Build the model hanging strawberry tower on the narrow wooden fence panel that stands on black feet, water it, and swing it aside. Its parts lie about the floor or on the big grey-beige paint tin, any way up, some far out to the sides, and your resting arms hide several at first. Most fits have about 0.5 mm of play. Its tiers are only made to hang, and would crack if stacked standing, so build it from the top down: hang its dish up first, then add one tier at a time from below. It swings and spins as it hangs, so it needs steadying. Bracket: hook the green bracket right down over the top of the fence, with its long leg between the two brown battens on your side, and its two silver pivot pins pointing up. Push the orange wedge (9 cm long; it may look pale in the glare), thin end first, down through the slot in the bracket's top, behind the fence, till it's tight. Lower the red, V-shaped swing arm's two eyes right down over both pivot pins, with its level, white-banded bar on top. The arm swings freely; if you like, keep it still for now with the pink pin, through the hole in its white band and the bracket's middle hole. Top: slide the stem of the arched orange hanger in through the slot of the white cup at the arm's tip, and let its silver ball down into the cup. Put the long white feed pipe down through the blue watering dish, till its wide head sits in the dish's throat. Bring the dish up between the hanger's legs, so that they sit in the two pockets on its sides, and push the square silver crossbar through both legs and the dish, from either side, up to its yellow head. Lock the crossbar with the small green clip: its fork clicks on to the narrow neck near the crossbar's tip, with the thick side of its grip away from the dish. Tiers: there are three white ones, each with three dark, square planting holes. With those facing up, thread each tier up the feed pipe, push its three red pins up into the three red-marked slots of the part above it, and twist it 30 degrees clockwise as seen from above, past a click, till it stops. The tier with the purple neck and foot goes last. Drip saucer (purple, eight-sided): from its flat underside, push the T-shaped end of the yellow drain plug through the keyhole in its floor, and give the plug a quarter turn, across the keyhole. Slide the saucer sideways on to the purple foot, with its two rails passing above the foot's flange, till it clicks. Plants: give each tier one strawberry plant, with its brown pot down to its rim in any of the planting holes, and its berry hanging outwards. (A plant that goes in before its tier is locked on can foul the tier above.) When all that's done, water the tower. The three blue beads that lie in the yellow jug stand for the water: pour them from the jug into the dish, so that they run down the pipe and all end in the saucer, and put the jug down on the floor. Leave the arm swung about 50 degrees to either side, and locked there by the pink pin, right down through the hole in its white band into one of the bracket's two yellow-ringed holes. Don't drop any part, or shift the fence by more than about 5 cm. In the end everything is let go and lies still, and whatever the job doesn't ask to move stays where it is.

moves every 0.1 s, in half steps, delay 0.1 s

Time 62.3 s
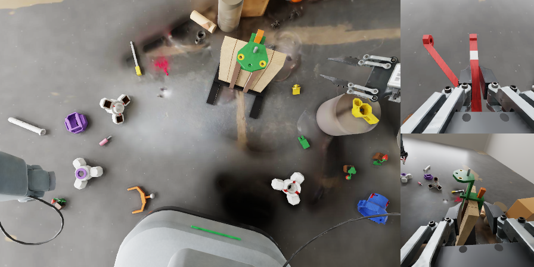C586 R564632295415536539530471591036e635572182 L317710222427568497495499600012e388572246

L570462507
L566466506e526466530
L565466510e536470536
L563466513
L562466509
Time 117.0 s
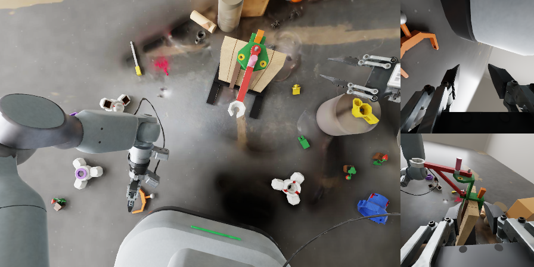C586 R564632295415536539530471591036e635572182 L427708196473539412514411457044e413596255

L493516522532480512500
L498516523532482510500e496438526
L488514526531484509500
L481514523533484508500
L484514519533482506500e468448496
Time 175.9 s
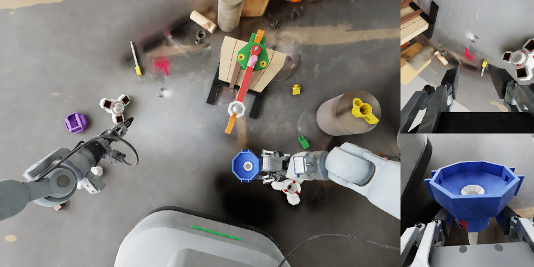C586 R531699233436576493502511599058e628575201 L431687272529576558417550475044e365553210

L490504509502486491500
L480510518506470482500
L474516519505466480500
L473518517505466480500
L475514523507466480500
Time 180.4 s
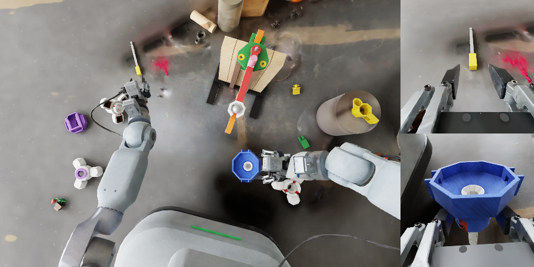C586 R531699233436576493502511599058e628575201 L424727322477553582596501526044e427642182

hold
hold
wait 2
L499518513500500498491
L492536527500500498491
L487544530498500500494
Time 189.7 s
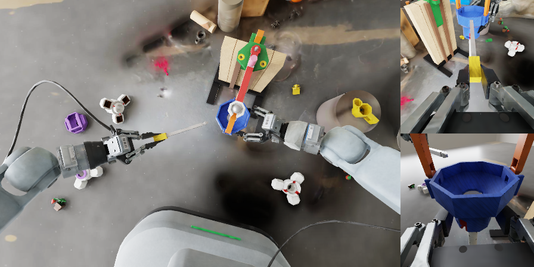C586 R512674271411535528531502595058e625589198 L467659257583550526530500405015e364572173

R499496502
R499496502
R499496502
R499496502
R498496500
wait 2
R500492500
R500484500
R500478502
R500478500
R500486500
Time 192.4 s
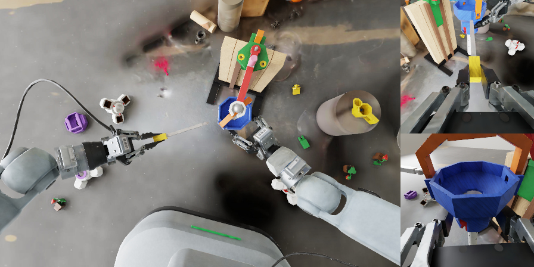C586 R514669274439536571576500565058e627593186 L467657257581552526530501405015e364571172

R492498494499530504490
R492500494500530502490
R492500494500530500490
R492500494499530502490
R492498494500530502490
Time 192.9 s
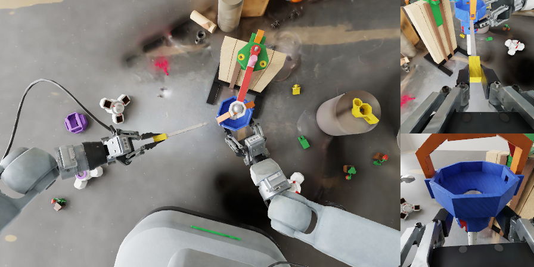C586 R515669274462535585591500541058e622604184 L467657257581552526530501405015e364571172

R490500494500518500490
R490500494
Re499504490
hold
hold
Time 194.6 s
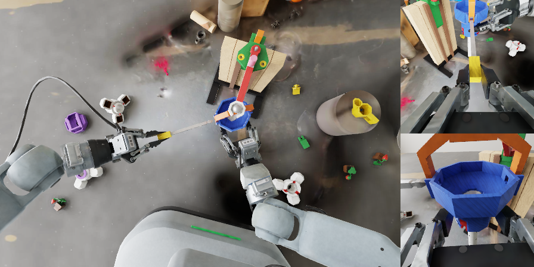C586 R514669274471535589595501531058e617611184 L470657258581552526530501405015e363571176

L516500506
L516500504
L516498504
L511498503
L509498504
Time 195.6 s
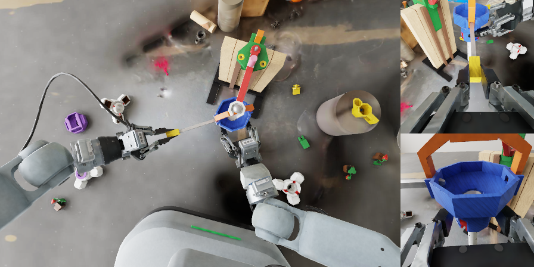C586 R514669274471535589595500531058e617610184 L476657260581552526530501405016e363570184

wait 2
L518500508
L536500513
L527500508
L522500507
L527502508
L527500510
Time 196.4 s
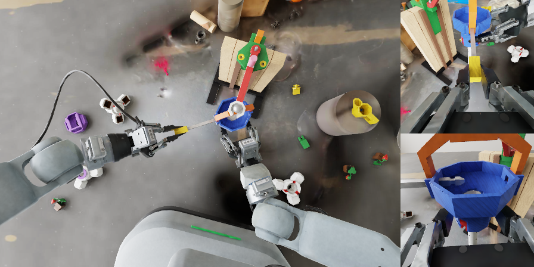C586 R514669274471535589595501530058e617610184 L482658262581552526531501405016e363569192

L516500504
L514500505
L514500505
L516500504
L516500504
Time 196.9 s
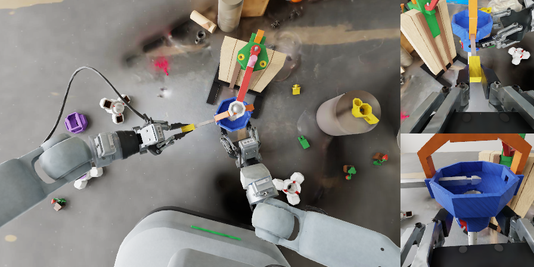C586 R514669274471535589595501531058e617610184 L486658263581552526530501405016e364574194

L516500504
L514500505
L509500504
L502500501
hold
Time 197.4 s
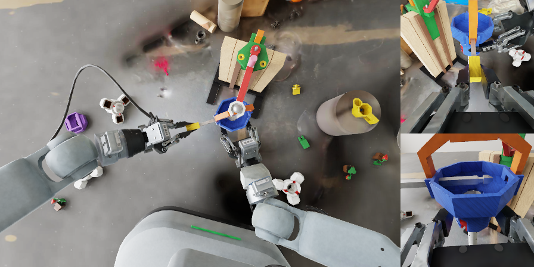C586 R514669274471535589595501531058e617610184 L489658264581552526530501405016e365579192

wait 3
L507500502500502502490
L514498505
L518498506498500500490
L518498506
L518498506
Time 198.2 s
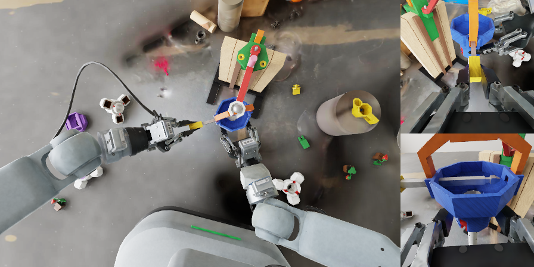C586 R514669274471535589595501531058e617610184 L492658265581553526530500405016e366583192

L518500506
L511500503
L509500504
L512500505
L511500503
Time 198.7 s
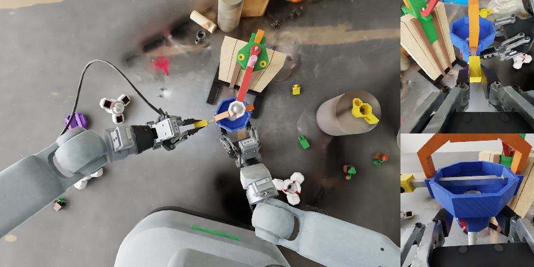C586 R514669274471535589595501531058e617610184 L495658266581553525530500405016e368588192

L511500503
L514500505
L511500503
L505500503
hold
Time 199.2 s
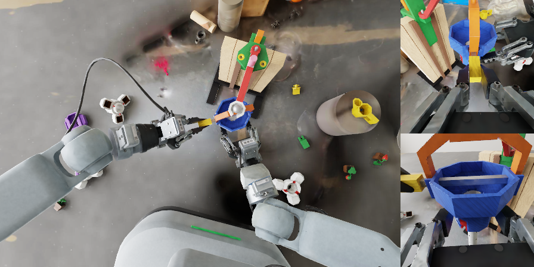C586 R514669274471535589595501531058e617610184 L497658267581553525530500405016e369592193

hold
hold
L507500502
L513500503
L511500503
L511500503
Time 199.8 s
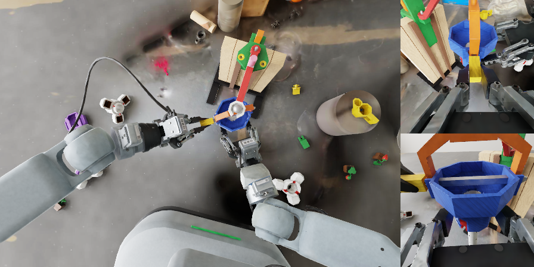C586 R514669274471535589595501531058e617610184 L499658267581553525530500405016e370594193

L514500505
L511500503
L504498501
R495500497
R495500497
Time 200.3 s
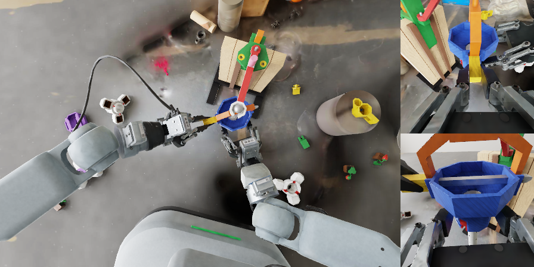C586 R514669274472535589595500530058e617610184 L501658268581553525530500405016e371596193

R495500497
R495500497
R495500497
R496500499
R496500499
R496500499
R498500499
hold
R496500499
R496500499
R498500499
R500500500
R500500500500500500522
R500500500500500500522
R500500500500500500519
R509504502500502498506
R509504502
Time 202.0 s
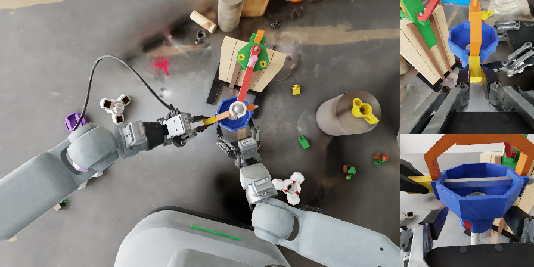C586 R513669274471535589595501531078e617611184 L501658268581553525530500405016e371596193

R507504502
R507504502
R514494476
R523484451
R527482437
R526480440
R523492459482504494466
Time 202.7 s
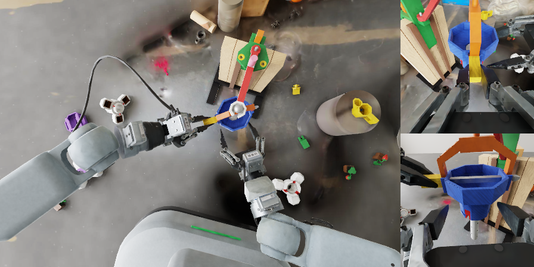C586 R516665265471534589595500531078e621608179 L501658268581553525530500405016e371596193

R517502479466504488466e513484493
R517488494466504488475e509486502
R525486494468506488493
R532490488468508488500
R534490487468508488500
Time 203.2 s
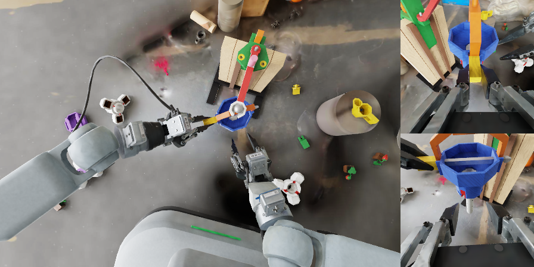C586 R521667257479562575596499528045e623604178 L501658268581553525530500405016e371596193

R540492486466510488500
R544492487468514490500
R553496489471518491500
R557502488469520493500
R560506491472524495500
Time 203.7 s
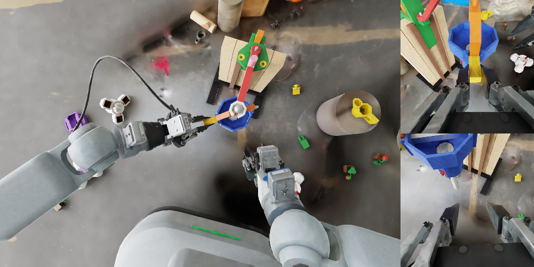C586 R531668250492585552599498517045e624602183 L501658268581553525530500405016e371596193

R563510494476528494500
R564516494476532496500
R563516496479534497500e511472518
R564518498481536499500e515468517
R565522498483536498500
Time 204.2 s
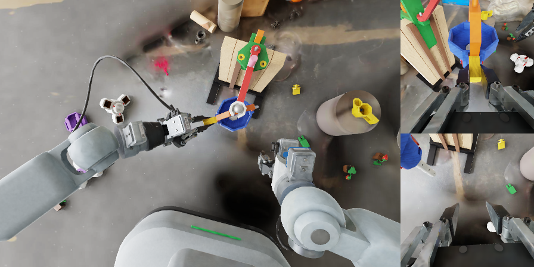C586 R544672246504595531600499492045e624599186 L501658268581553525530500405016e371596193

R563524496484538500500
R560522499485538500500
R541516500491524498500e511470512
R535516499492522500500e512464515
R537514501492524500500
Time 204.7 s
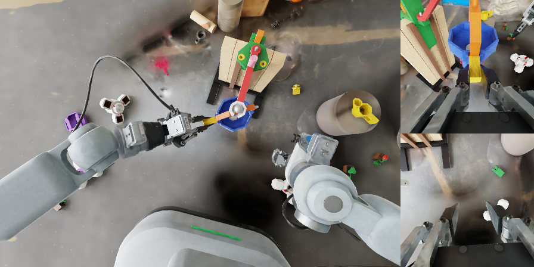C586 R554677244509598518594498465045e626595187 L501658268581553525530500405016e371596193

R540514502493526498500
R527510501496516499500
R523510500496512499500e509472510
R522510498496514499500e510466514
R526506504498514499500
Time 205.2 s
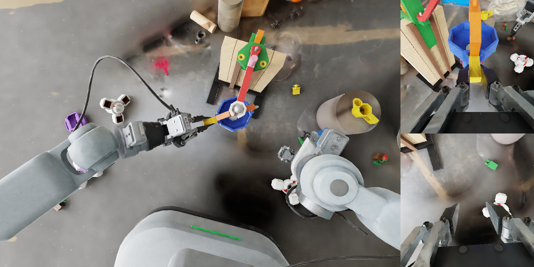C586 R559680244510599512588497453045e628591188 L501658268581553525530500405016e371596193

R523508500496514499500
R522508498496514499500
R523508500498514500500e508474508
R516506500498510500500e507468513
R519500501
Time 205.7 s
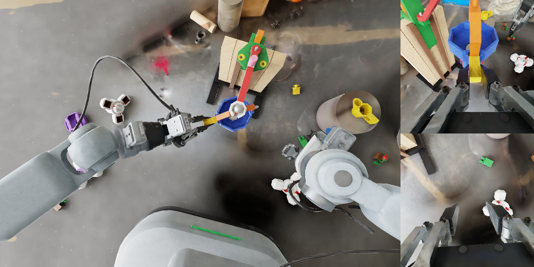C586 R562682244510599509582497443045e629587189 L501658268581553525530500405016e371596193

R511500501
R508500500
R508500500
R508500500
R508500500
R506500500
hold
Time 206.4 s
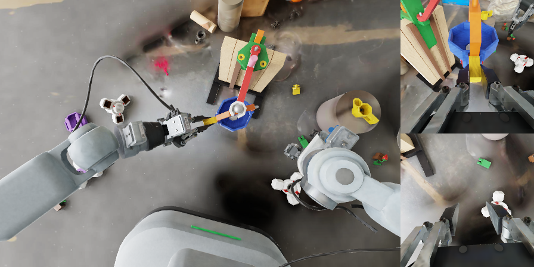C586 R564682244511599508581496442045e629585190 L501658268581553525530500405016e371596193

hold
R516510500496516501500
R531522498494534501500
R538528503495540503500
R535530501495540503500
R536530503495540503500e504498491
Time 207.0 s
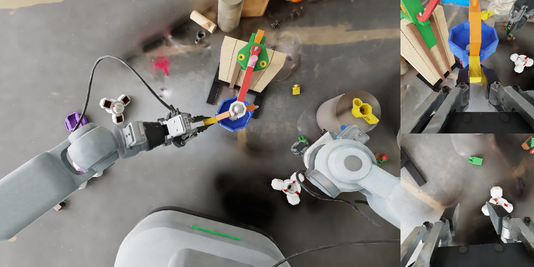C586 R569686244510599502567495426045e630586188 L501658268581553525530500405016e371596193

R534530504497540503500e502500491
R536530505499540502500
R532530502497540505500
R532532502497540503500
R533532506499542502500
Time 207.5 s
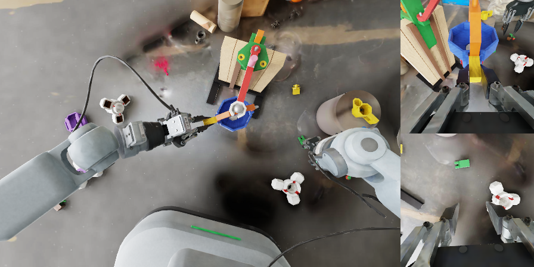C586 R577693244506600496536494407045e630587185 L501658268581553525530500405016e371596193

R528532505501542504500e494536469
R530532505501540504500e491542463
R525534502499540504500
R526532506501542504500
R524532506501540504500e485542467
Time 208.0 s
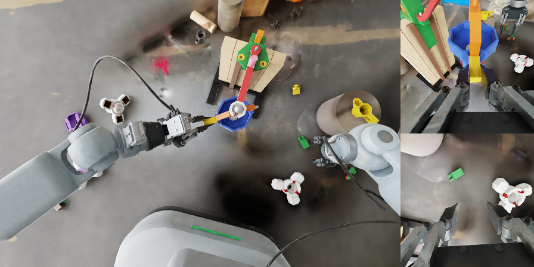C586 R584701246501600494500494400045e629594179 L501658268581553525530500405016e371596193

R524534504501540504500e480550462
R517536504503542505500
R518534506503542503500
R518534506503540503500
R518534506505540505500e469556458
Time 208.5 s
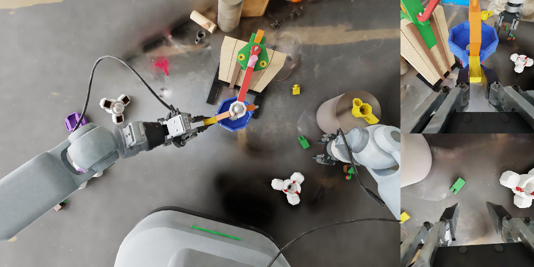C586 R589708247497600497468496405045e626601172 L501658268581553525530500405016e371596193

R517536504505540505500e460564450
R510536499504542507500
R513534503505540505500
R516534504507538504500e398604439
R499526494504526507500
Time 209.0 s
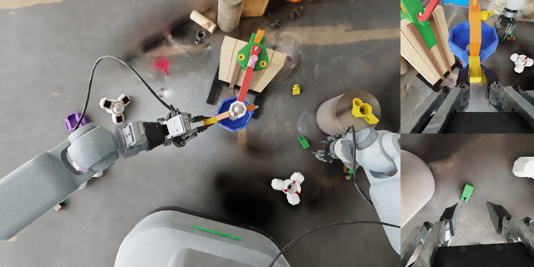C586 R594716250494600505436500423045e614617161 L501658268581553525530500405016e371596193

R503520495501524506500
R507516504505526503500e432548478
R500522500505524505500
R501516496503516503500
R504512499502516501500
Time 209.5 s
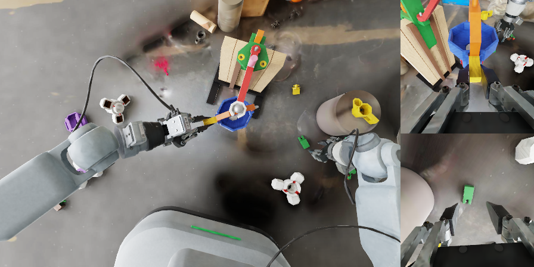C586 R595721251492599511422500438045e597631154 L501658268581553525530500405016e371596193

R500514500503518503500
R497518497503520505500
R505516497505520503500
R501512496503514503500
R501506496e471512499
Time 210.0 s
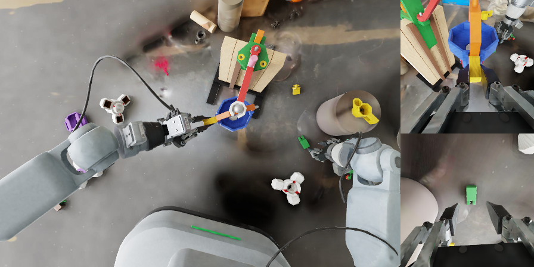C586 R595724251491598515413500450045e586637152 L501658268581553525530500405016e371596193

Re480508501
R496502499
hold
R499502496
R499502496
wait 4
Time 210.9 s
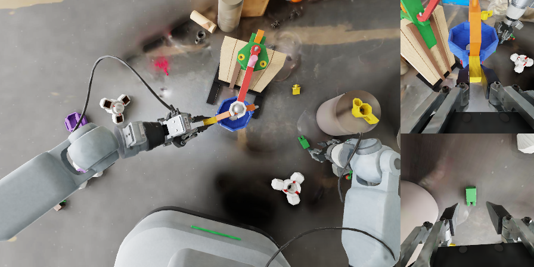C586 R595725251491598516412500452045e583638152 L501658268581553525530500405016e371596193

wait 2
R500518502
R499534504501502498500
R497544503e454516516
R497540503e453516518
R497528503
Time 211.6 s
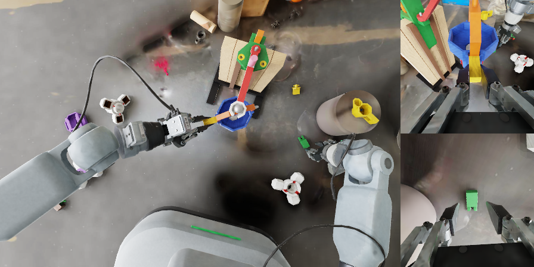C586 R595731251492598516412501452045e578640154 L501658268581553525530500405016e371596193

R503520505
R501520506
R500518506e479506514
R499516504e478506512
R498514507
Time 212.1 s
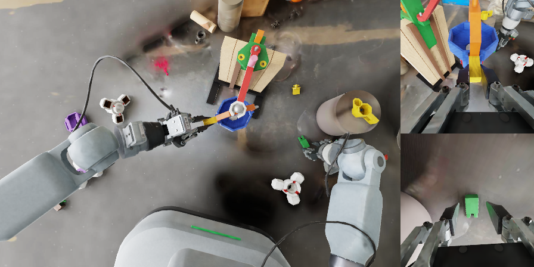C586 R595737252492598516412501452045e573642156 L501658268581553525530500405016e371596193

R501514504
R501514504
R501508504
R499504504
R500502506
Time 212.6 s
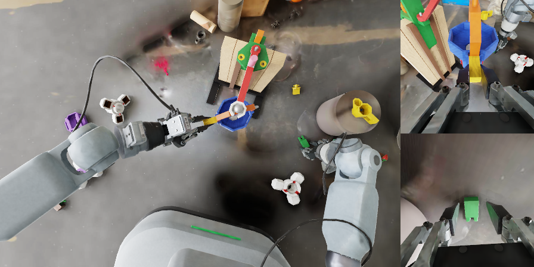C586 R594740252492598516412501452045e571642158 L501658268581553525530500405016e371596193

R499502504500502500460
R501500504500502500460
R501500504502500500466
R503500503502500500479
R500500502500500500479
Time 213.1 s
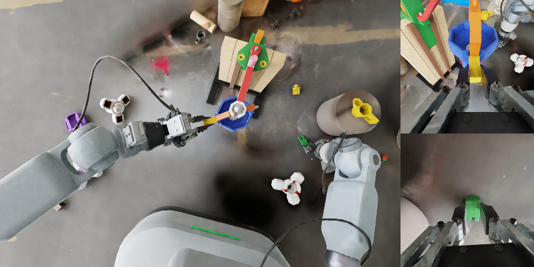C586 R595740252493598516412501453021e571642158 L501658268581553525530500405016e371596194

R498500500500500500479
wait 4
R500470500 L500500506500512502490
R500440500 L497500513500524502490
R502428510502484493490 L492502527500526502490
R500432515504470484490 L493504529500526500490
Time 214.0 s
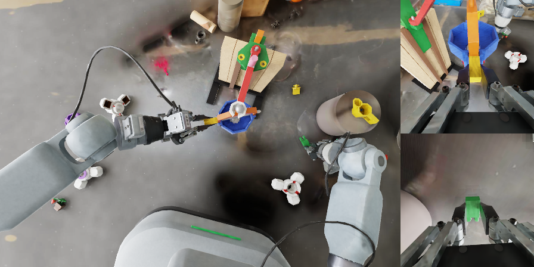C586 R594735252492598516412500453021e572642157 L501657267583553517521500402016e372597196

R492436517506464482490e516494483 L495504528500526500490
R487438520508462482490e511496485 L495504528500526502490
R482438525508464483490 L495504528500526502490
R480438526508464483490 L496504526500526500490
R480438528510464481490 L498504525500526500490
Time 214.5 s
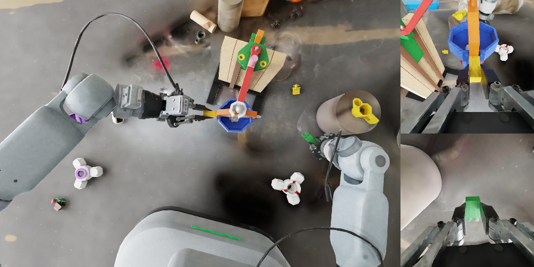C586 R592718257502598520432516428021e578640152 L501657272584553493492500400016e379604209

R478440526510466481490 L499504527500526502490
R473440525512466482490 L501504527500526502490
R473440525512464482490e513492486 L501504527500526500490
R473442523512464482490e515492486 L501504518500516500490
R469444524514466484490 L497504513e500482523
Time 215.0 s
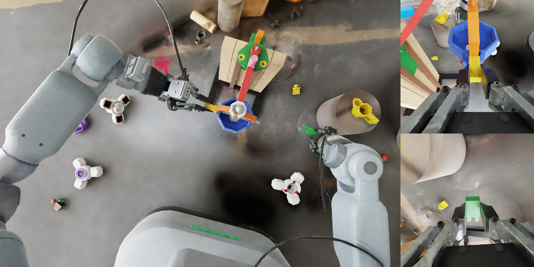C586 R587703263510594531461533414021e584637149 L502657276581553474468501405016e389608222

R471444524516466483490 L495504503e487476514
R470446520514466484490 L495504503
R470446520516468483490
R468446521516468483490
R465448517516468483490e533480485
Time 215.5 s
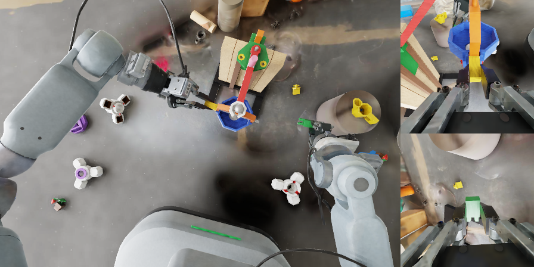C586 R579690269512587547493548413021e589634146 L501658277580553473467501406016e389606225

R466446519518468483490 Le490482509
R465448515518466483490 Le490478509
R462450514519468485490
R464452513519468485490
R464452511519468485490
